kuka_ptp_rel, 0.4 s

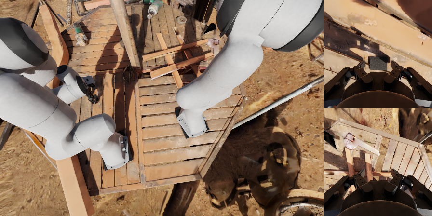R joints -5 -8 -41 -130 -5 124 2, 337 -640 269, 0 1 -100, -100 1 0, 85. L joints 7 14 2 -158 -3 171 46, 374 335 18, -1 0 -100, -98 -20 1, 85. Camera -181 1 864, 33 -12 -94, -35 -94 0

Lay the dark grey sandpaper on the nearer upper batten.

R: PTP_REL {A1 0.00, A2 0.00, A3 0.00, A4 0.00, A5 0.00, A6 0.30, A7 0.00}
L: PTP_REL {A1 -0.03, A2 -0.39, A3 0.04, A4 -0.30, A5 -0.02, A6 0.03, A7 -0.10}
L: GRIP(81.0)
